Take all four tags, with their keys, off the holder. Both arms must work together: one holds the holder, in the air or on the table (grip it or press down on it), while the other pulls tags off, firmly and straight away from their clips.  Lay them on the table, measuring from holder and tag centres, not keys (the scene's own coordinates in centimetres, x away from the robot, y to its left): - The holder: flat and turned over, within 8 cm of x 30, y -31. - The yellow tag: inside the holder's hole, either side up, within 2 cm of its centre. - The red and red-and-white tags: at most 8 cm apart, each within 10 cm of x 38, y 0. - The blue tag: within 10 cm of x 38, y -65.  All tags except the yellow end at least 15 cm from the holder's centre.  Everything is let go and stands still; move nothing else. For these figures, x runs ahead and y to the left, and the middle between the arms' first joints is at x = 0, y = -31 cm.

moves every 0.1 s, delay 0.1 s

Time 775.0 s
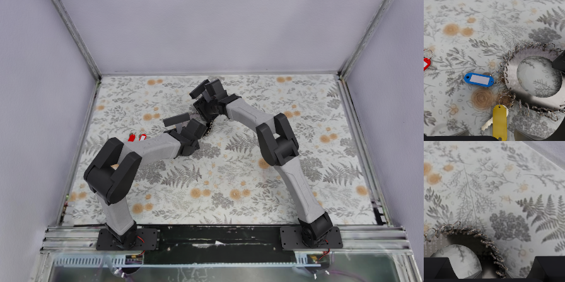C560 R490743420446574541563503578029 L469737379474571565594503535062

hold
L504505500
L507509499
L507511498
L505510499
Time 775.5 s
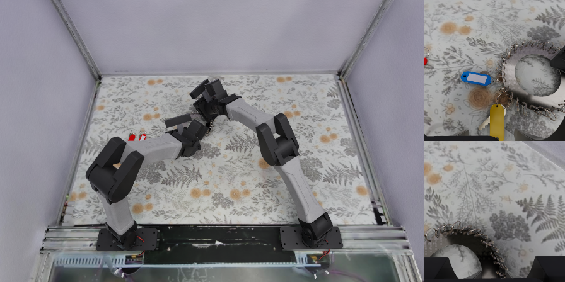C560 R490743420446574541563503578029 L471740379474571565594503534062

L502508501
L501507502
L501508502
L501508502
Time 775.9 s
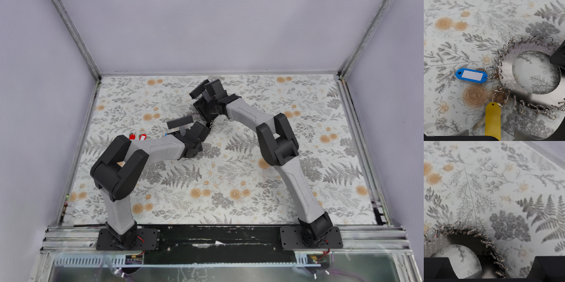C560 R490743420447574541563503578029 L472742380474571565594502535062

L500506501
L500504501
hold
hold
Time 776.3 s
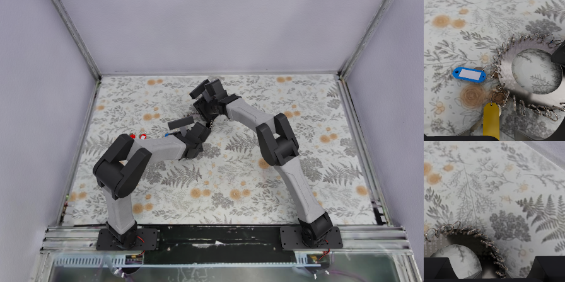C560 R490743420447574541563503578029 L473744380474571565594502535062

hold
hold
L499501500500499500467
L499502500500499500467
L498502499500499501460
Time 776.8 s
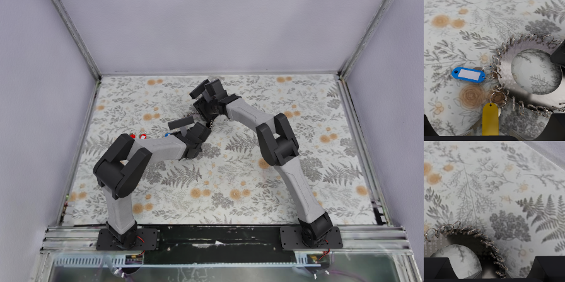C560 R490743420446574541563503578029 L473744380474571566594502535026

L498501499500500501474
L498501499500500501481
L499501499499500500482
L499501498499500500482
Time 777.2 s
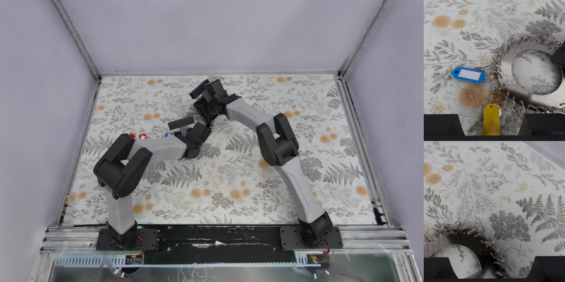C560 R490743420447574541563502578029 L473744380474571566594502535019

L499501499499500500482
R500498501 L496499491
R500498503 L494496483
R501496506 L489494470
R502494510 L485492456
R503494514 L484493459
R508496522505503499490 L483495455
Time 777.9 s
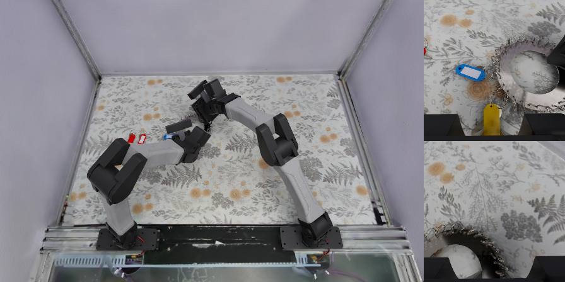C560 R485741415441574532556509582029 L471740375473569568593499537019

R518500529506507496490 L484497448496502501490
R523501534507509495490 L483498444495503502490
R528503538509513493490 L487498451494509502490
R536505543512517492490 L490497458493514502490
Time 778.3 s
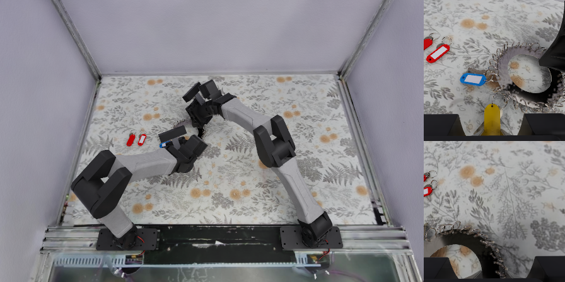C560 R479740408434572520547518587029 L467736366472565570592498539019

R541508545513519490490 L495493458492522502490
R545512543513521488490 L499490455491529503490
R539516522504515489490 L510484465494531501490
R521512504500507493490 L510485468496530502490
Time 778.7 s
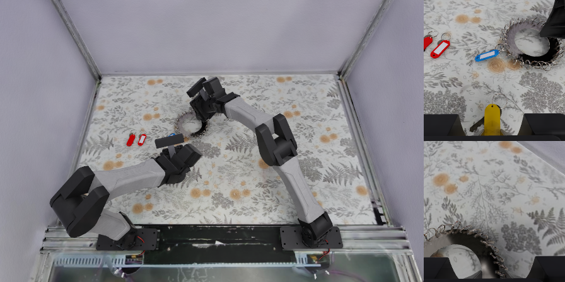C560 R489742421444573539561505579029 L468730356487568572598498519018

R504502497501502497490 L515495471496531504490
R501501495 L519502474496531505490
R501501495 L523509483496530505490
R500500495 L524513488496530504490
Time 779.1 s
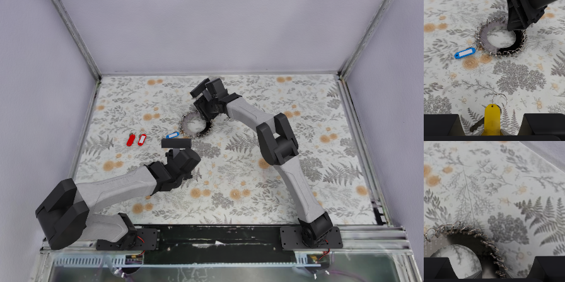C560 R490743421445573540562503578029 L477726351508568573600498491018

R500499495 L522519493496531505490
R500499495 L521525494495532507490
R500499495 L519527497496532508490
R500499495 L518527500497531507490
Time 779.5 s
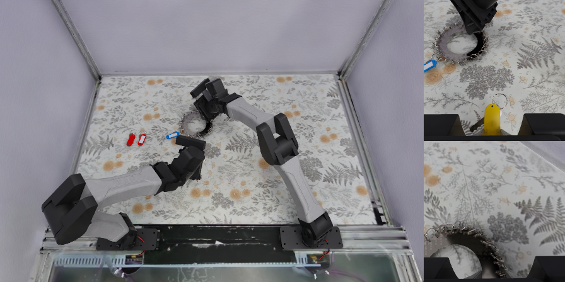C560 R490743421445573540562503578029 L488729352528567568593498463018

R500499495 L517523504497529505490
R499497496 L516520504498526505490
R499497497 L514513503498521503490
R499497498 L515506506500515501490
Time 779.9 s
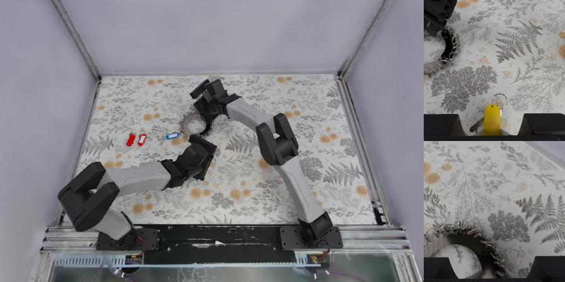C560 R490744420446574540562503578029 L492737354539571559582502443018

R500497498 L514501508501510499490
R500497498 L511502508501506499490
R500497499 L506504506500504500490
R500496499 L504505505
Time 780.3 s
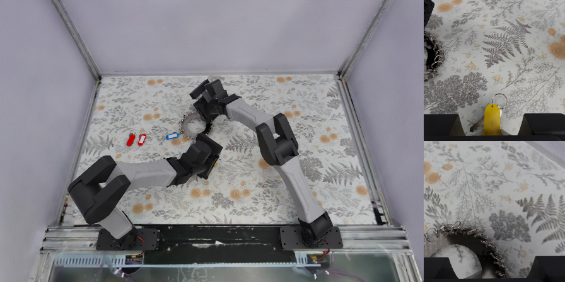C560 R490744420446574540562503578029 L496738356544570557578501438018

R500496499 L503504505
R500497499 L503504506
R500497499 L503504506
R500497499 L502503505
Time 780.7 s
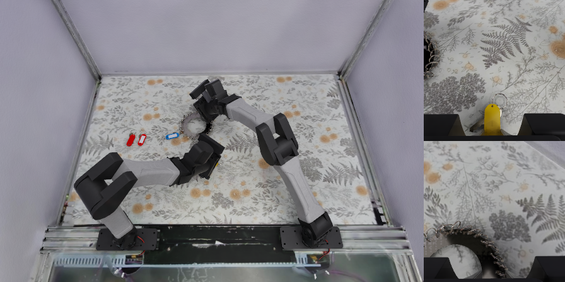C560 R490744420446574540562503578029 L498741357544570556578501438018

R500497499 L500501503
R500497499 L499498503
R500497499 L499497503
R500497500 L499498503
